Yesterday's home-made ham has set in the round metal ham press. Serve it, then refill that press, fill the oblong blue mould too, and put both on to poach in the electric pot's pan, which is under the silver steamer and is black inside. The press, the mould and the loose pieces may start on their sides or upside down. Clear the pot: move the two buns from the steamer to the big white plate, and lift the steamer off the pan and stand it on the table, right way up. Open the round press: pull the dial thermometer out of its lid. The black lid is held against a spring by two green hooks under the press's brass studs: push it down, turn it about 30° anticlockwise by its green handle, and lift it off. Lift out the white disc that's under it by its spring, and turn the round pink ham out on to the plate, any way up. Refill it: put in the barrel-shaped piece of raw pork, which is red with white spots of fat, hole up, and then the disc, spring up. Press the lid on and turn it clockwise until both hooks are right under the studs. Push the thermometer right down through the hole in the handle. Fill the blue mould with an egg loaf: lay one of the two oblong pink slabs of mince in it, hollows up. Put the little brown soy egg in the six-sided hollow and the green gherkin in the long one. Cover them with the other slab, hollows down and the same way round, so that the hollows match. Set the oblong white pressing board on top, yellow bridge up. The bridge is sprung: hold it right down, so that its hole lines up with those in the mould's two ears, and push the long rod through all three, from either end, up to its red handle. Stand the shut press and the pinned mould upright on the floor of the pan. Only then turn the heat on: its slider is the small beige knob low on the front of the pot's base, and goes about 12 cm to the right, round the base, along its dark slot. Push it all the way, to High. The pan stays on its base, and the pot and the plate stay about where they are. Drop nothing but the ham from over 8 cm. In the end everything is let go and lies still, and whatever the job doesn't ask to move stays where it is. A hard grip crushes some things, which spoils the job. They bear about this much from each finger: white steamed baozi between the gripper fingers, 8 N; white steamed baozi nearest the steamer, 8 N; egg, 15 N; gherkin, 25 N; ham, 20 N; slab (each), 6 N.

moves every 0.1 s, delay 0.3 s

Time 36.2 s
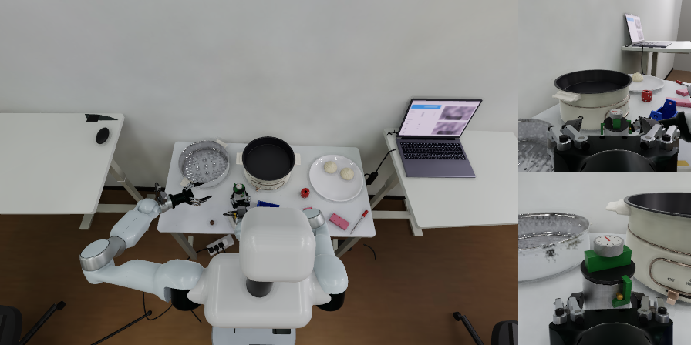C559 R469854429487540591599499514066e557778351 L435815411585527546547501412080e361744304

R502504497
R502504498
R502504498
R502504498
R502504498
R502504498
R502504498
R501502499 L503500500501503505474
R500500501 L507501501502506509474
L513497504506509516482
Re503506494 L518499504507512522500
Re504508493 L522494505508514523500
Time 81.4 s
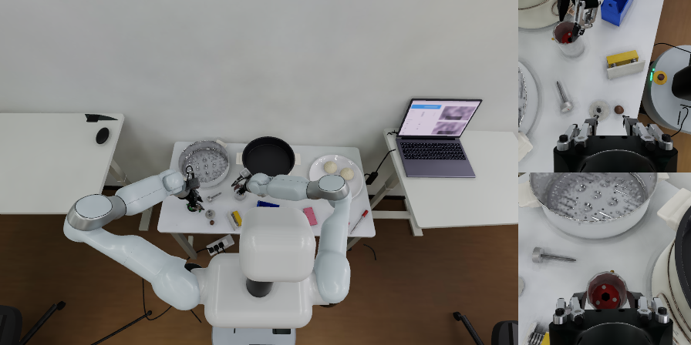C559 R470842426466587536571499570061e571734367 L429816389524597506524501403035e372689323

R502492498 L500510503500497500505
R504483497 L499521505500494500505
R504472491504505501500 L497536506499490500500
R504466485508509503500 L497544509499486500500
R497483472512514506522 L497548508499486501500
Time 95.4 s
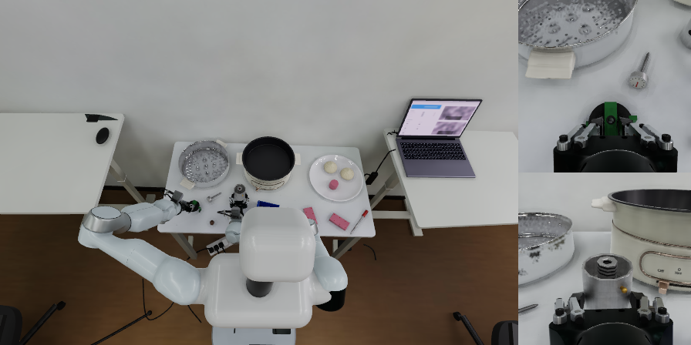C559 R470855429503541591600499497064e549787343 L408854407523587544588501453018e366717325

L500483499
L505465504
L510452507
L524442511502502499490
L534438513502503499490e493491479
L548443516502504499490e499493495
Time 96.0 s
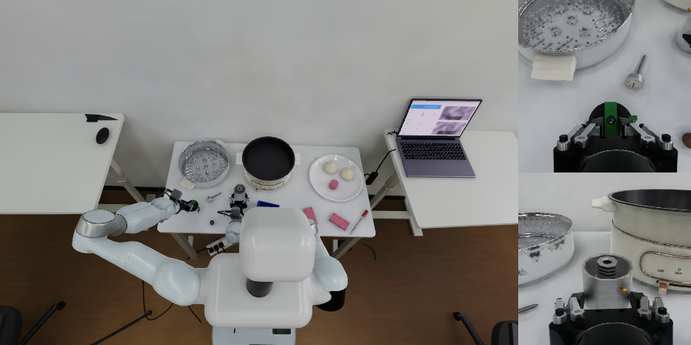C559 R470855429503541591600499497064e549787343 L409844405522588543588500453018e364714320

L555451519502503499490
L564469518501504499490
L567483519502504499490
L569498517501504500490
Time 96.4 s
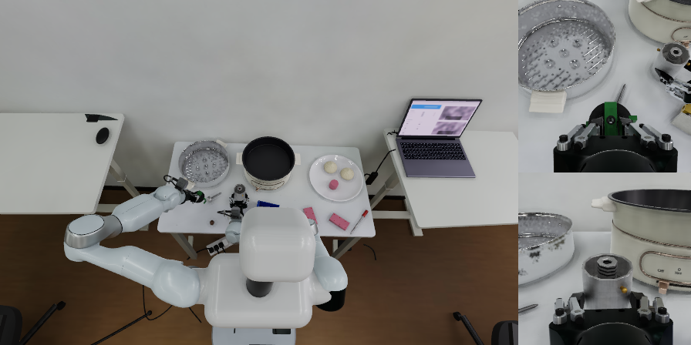C559 R470855429503541591600499497064e549787343 L423825409523588542587500451018e363710316

L568505516501504500490
L561513516501503500490
L553519515501502499490
L533518510e520517525
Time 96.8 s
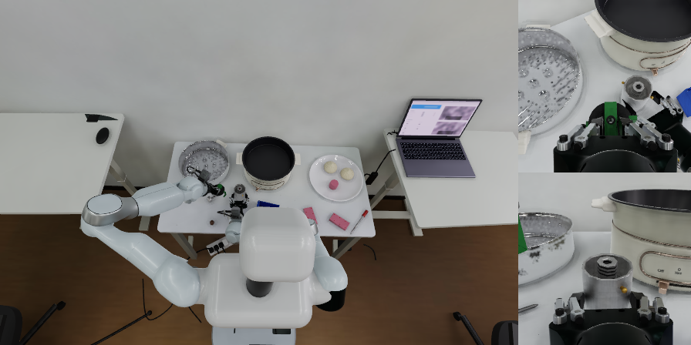C559 R470855429503541591600499497064e549787343 L453821416526587542584501446018e375707335

L514514506e509514512
L503506505
L503499504
L501496505
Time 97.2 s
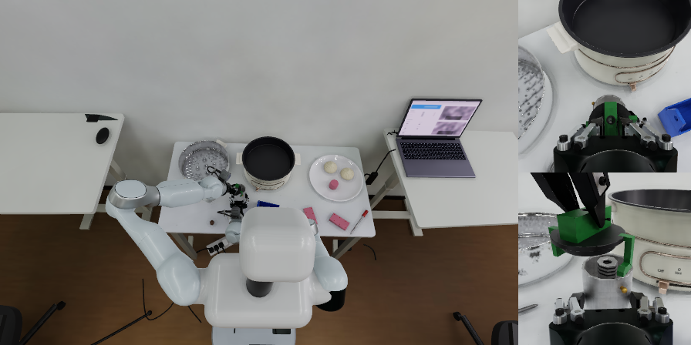C559 R470855429503541591600499497064e549787343 L467828419527587541583500444018e385710348

L501497504
L501498503
L501498502
hold
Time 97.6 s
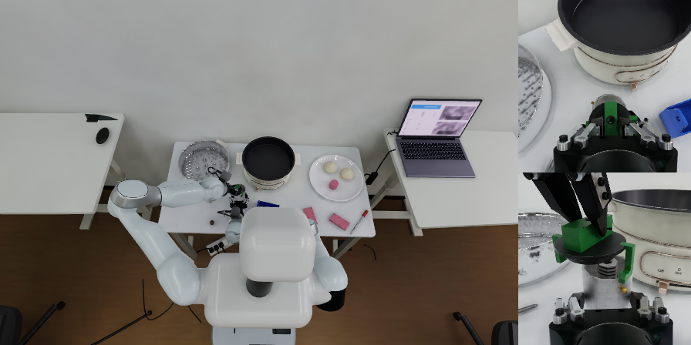C559 R470855429503541591600499497064e549787343 L468829419527587541583500445018e385712349

hold
hold
hold
L506503510498501501490
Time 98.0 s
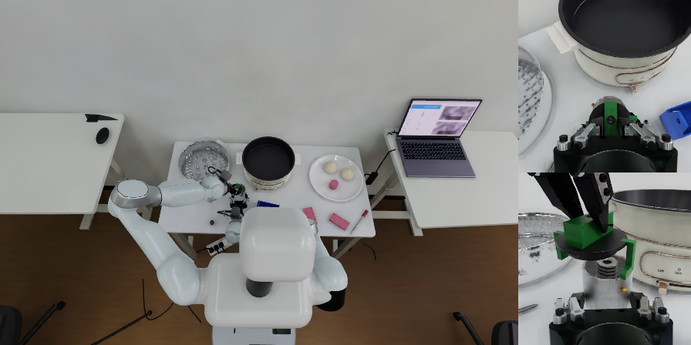C559 R470855429503541591600499497064e549787343 L468829420527587542583500445018e387712350

L512506519497501502490
L511506519
L507507513499499501490
L502509505
L501508501
L499511498
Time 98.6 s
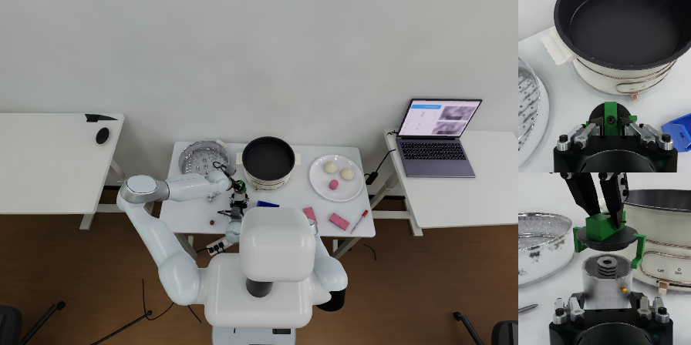C559 R470855429503541591600499497064e549787343 L472830426526588540583501444018e391713354

L500513498e506502505
L499515498e506503505
L498515498499501501490
L499514499499505501490
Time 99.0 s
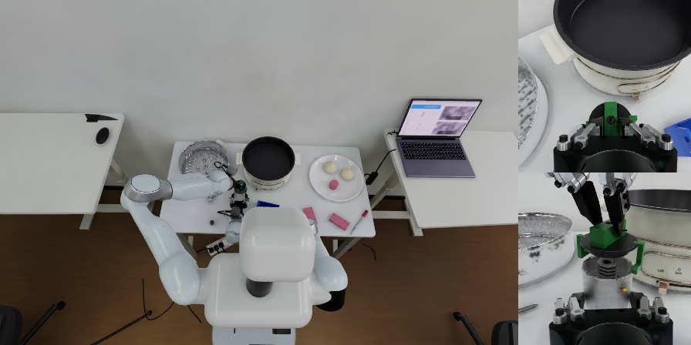C559 R470855429503541591600499497064e549787343 L473833427526588540583501445018e394714356

L500514498499508500490
L497512497499514500490
L497510496499519501490
R497501498 L496508495499520501490
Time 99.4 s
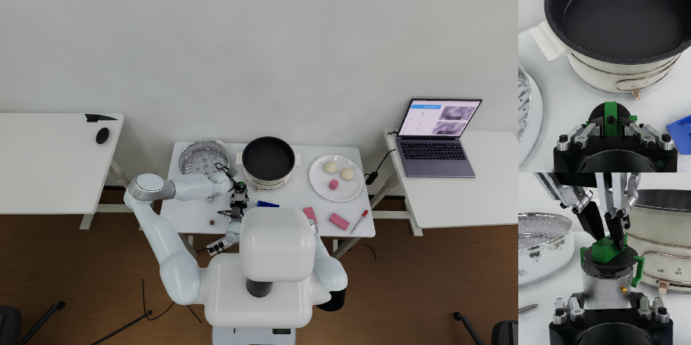C559 R471855429504541591600499497064e549787343 L474838428528588538579500439018e396715357

R497500498 L497504497499521501490
R498500498 L497504498499519501490
R499500499 L497503499500518501490e504502503
L498502498500513501490e501504501
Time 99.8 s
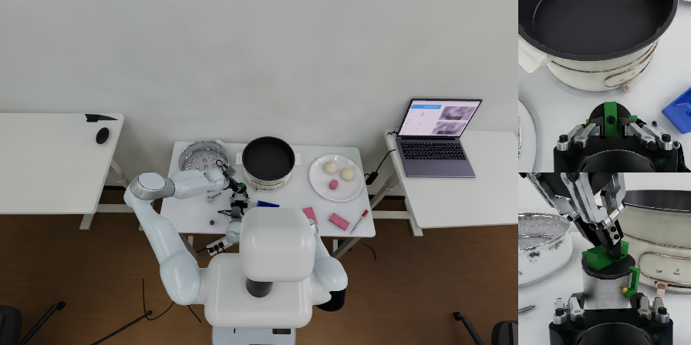C559 R471855429504541591600498496064e549787343 L473840427538588527557501418018e397714358

L498503498499507500490
L499503499499503500490
L499503499
L499503498
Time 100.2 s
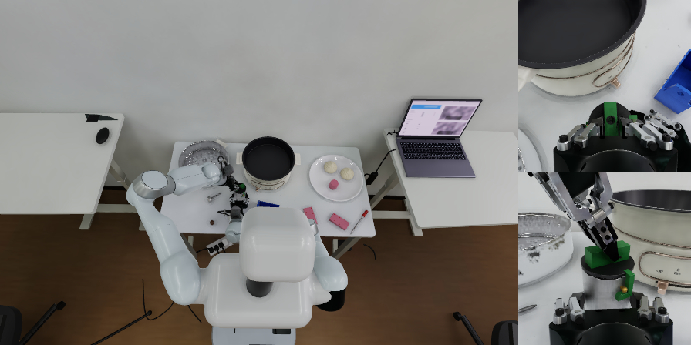C559 R471855429504541591600498496064e549787343 L473839427543588520540501408019e398714359

L499503498
L499503498
L499503498
L499503498
L499503498
L499503498
L499503498
L499503498
L499503498
L499503498
L499501498
L499499498
L499499499500500500518
L499499499500500500518
L500499499500500500515
hold
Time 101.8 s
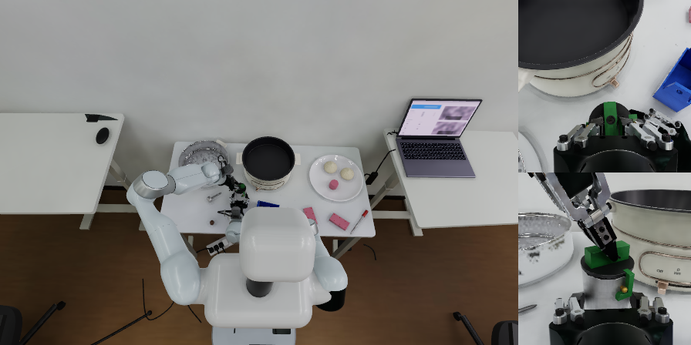C559 R471855429504541591600499497064e549787343 L473840427543588519540501408019e399714359

hold
hold
hold
hold
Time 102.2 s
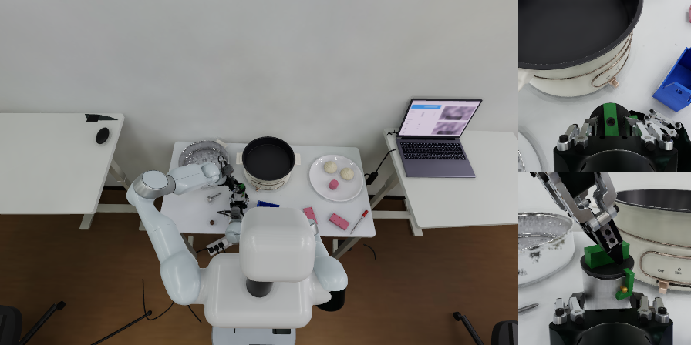C559 R470855429503541591600499497064e549787343 L473839426543588519540501408035e398714359

hold
L496492498
L492485496
L479476493501499499500
L470472488501498498500
L452484484503495494519
L443497480506493491519e445513447
L433513475505491491512e447524442
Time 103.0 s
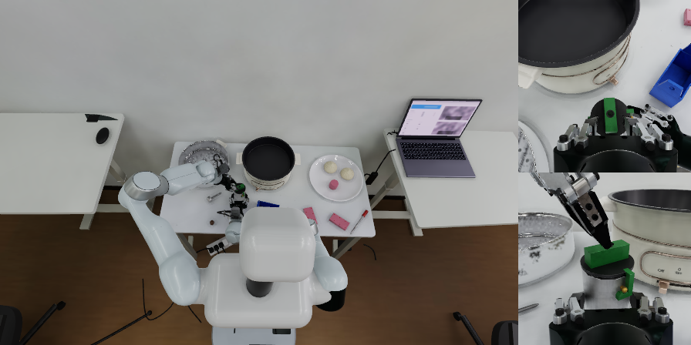C559 R470855429503541591600499497064e549787343 L467832424543588520541501409035e391710353

L440514476505491489500
L444522479505491490500
L443533480505491491500
L450541483504492491500
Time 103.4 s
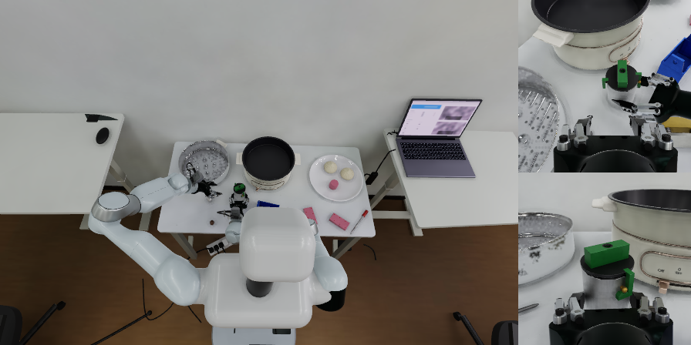C559 R470855429503541591600499497064e549787343 L443831418551580532550503413053e372713334

L455546486503493493500e496533491
L478535495502496497500e501526501
L496522503
L507506508
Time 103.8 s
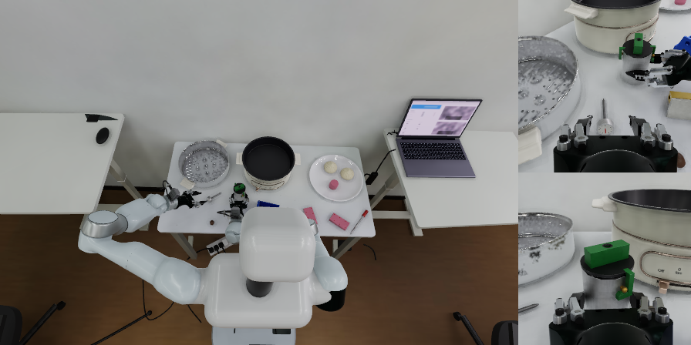C559 R470855429503541591600499497064e549787343 L423843411558568544560501420053e365722323

L503502504
hold
hold
hold
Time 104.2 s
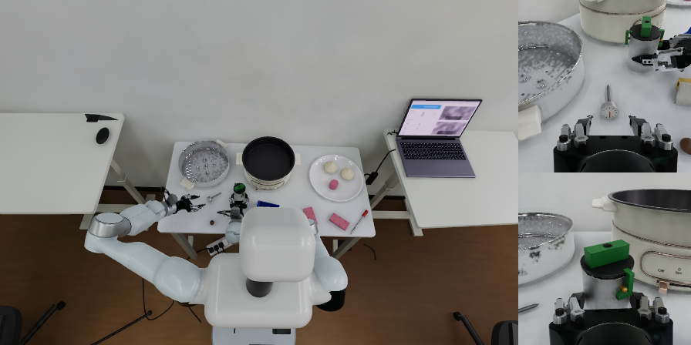C559 R470855429503541591600499497064e549787343 L420851411558567546561501421053e366729325

hold
L505505504
L510511507500499500500
L516517511
L518520513
L514516510
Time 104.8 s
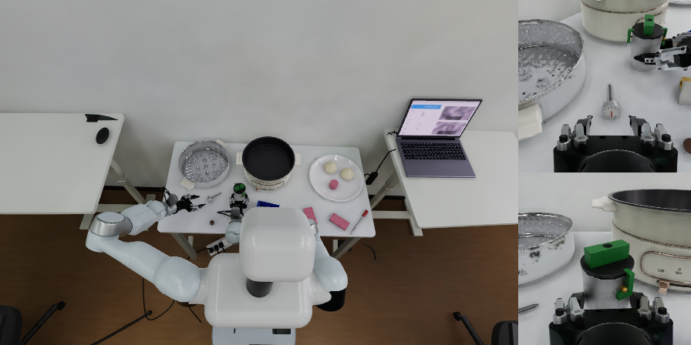C559 R470855429503541591600499497064e549787343 L422853413558567547562501422053e368730327

L508511507
L502506504500499500460
L501502502500499500460
L500501500500500500460
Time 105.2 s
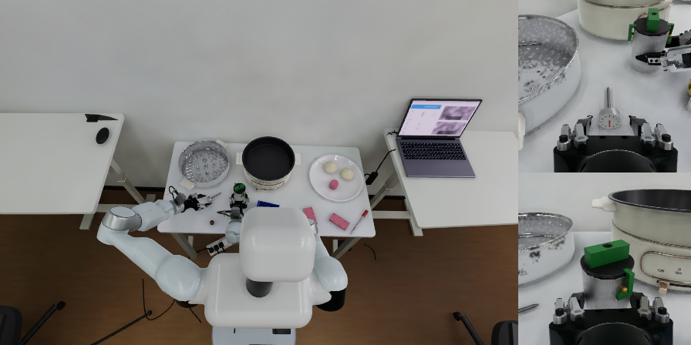C559 R470855429503541591600499497064e549787343 L428859417558567547562501422053e372735333

L500501500500500500467
L500500499500500500467
L500500499500500500467
L500492499
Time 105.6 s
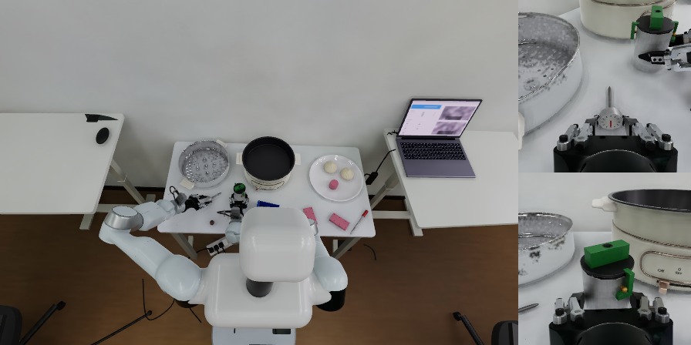C559 R470855429503541591600499497064e549787343 L428860418557567547563501422034e372735333

L500483500
L500467502
L502456501
L507450502502508508490
L513450502502516516490
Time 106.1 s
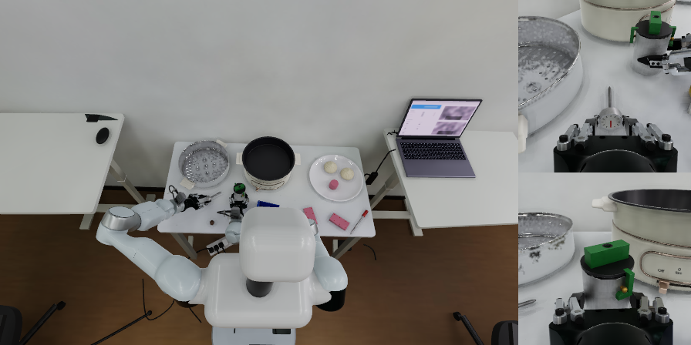C559 R470855429503541591600499497064e549787343 L428855417557567547563501422034e371732332

L519450507504519518490e497474493
L518457507505520520490e500479498
L518462505504521521490
L520460506504522521490
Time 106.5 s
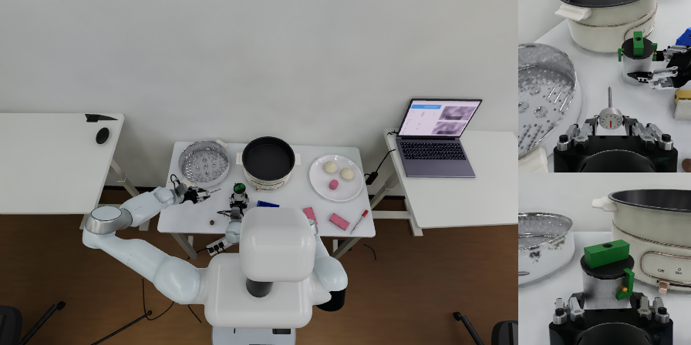C559 R470855429503541591600499497064e549787343 L430838417551576540549511414034e367720327

L520463506504521522490
L519467504504521522490
L522471504503522522490
L522474505503521522490e528473526
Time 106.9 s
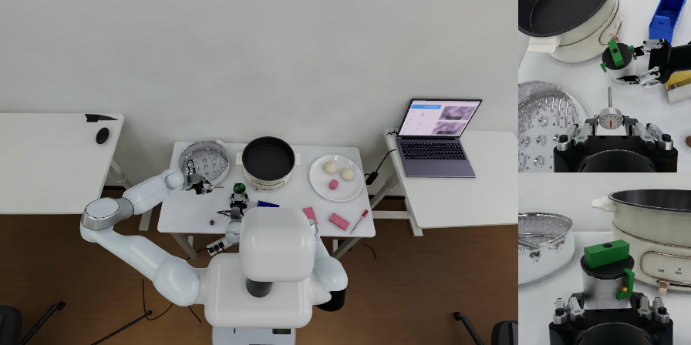C559 R470855429503541591600499497064e549787343 L436823419535588531515527405034e370709330

L526481506504521523490e535476530
L530487506504521522490
L536493506503522522490
L534497507503521523490
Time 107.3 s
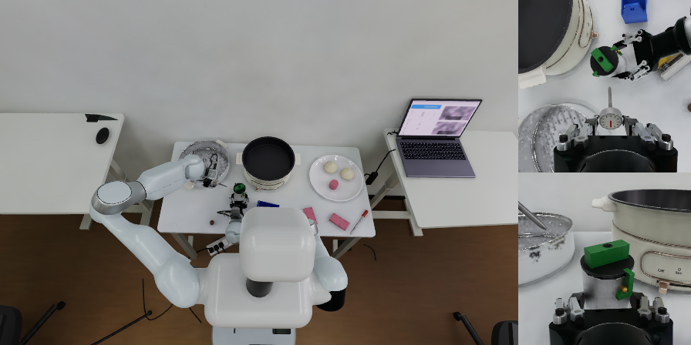C559 R470855429503541591600499497064e549787343 L443813421513595527475530408034e382697341

L535499508503521523490
L534499509504521523490
L531499509504519521490
L529499508503517520490e552503516
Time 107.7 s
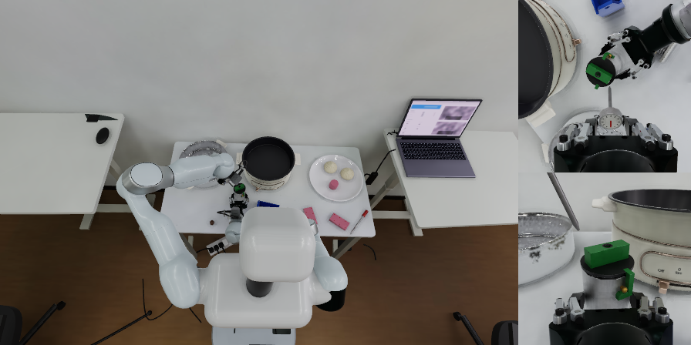C559 R470855429503541591600499497064e549787343 L458810423491594532439520423034e405689355

L518502506502511513490e528511512
L512509502500505505490
L501506502
hold
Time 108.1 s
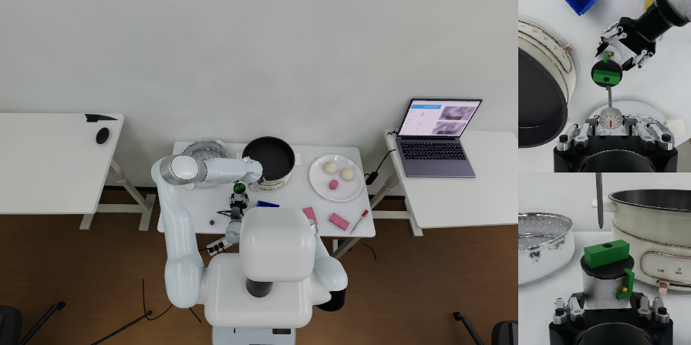C559 R470855429503541591600499497064e549787343 L472810426473587542417501444034e429687363

hold
hold
hold
hold
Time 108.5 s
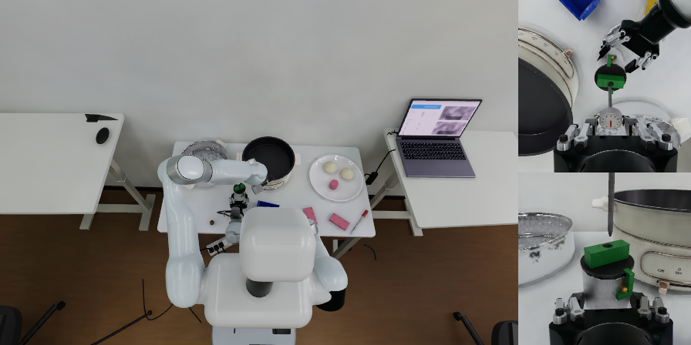C559 R470855429503541591600499497064e549787343 L472812426471586542416499445034e431689364

L499503499
L499505498
L499507498
L500508498e488516504
L500510499e486520505
L502514497
L502513499
L501513499
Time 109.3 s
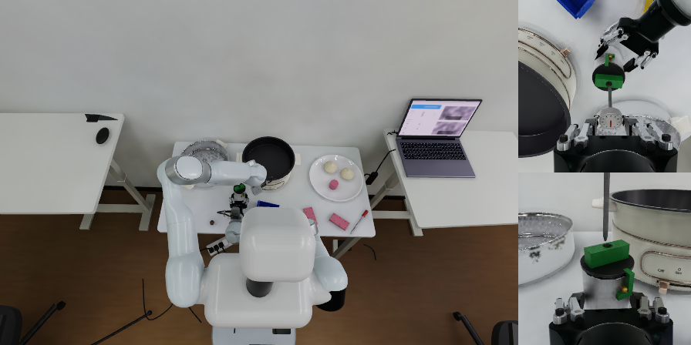C559 R470855429503541591600499497064e549787343 L471815426471586542416499445034e430693365

L500522499e494526506
L500530499e492534507
L501534497
L501530498
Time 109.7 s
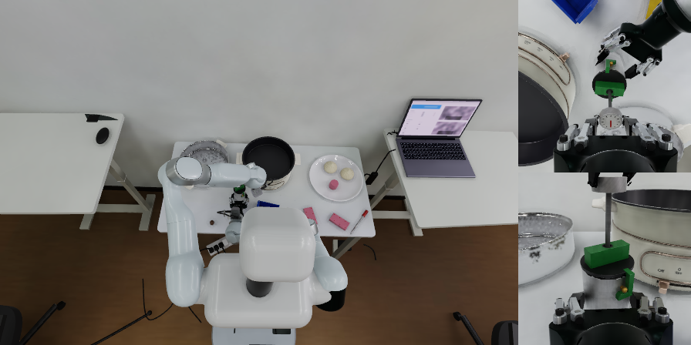C559 R470855429503541591600499497064e549787343 L472821426471586543416499446034e429699367

L501521499
L500515499e493521502
L501507500e492515500
L501504498
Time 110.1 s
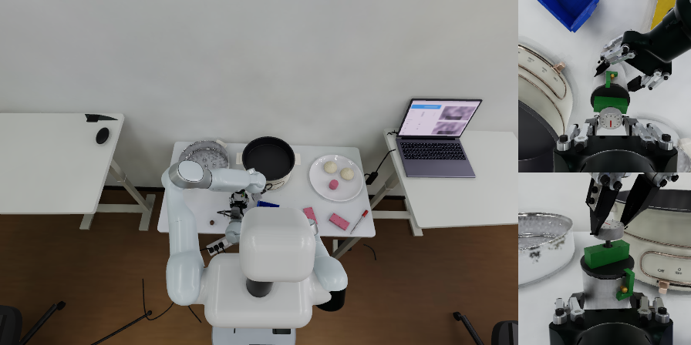C559 R470855429503541591600499497064e549787343 L471833426471586542416499445034e428709369

hold
hold
hold
L501500499500500500515
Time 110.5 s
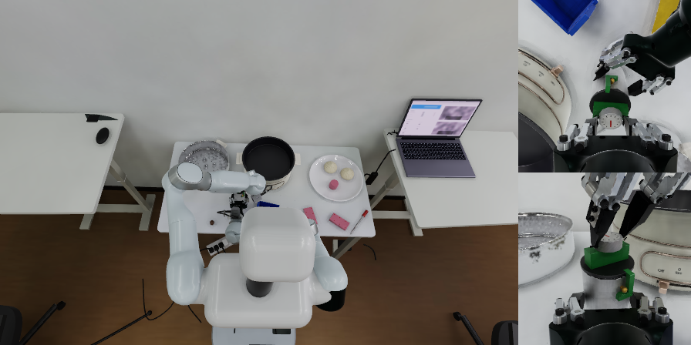C559 R470855429503541591600499497064e549787343 L471834426471586542416499445034e427713370

L501500499500500500515
L501500499500500500513
Le495504499
Le495504499
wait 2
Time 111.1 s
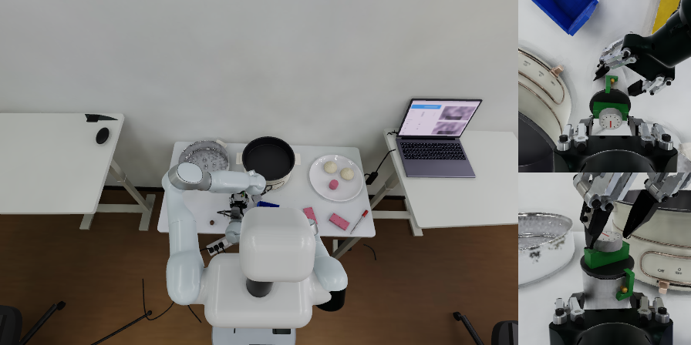C559 R470855429503541591600499497064e549787343 L472834426471586542416499445048e426713370

hold
hold
hold
hold
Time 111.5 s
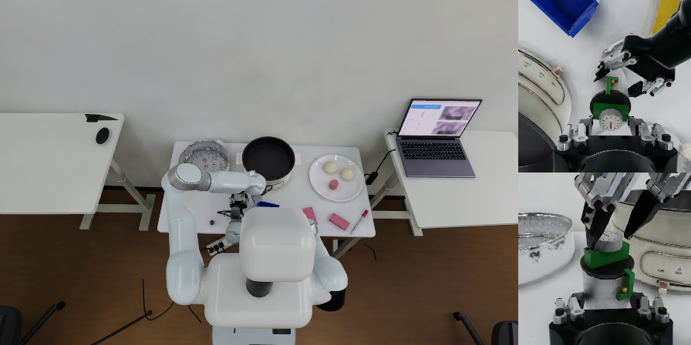C559 R470855429503541591600499497064e549787343 L472834425471586542416499445048e426714370

hold
L502493497
L504486493
L501474489500497497500
L495467485500494494500e469489490
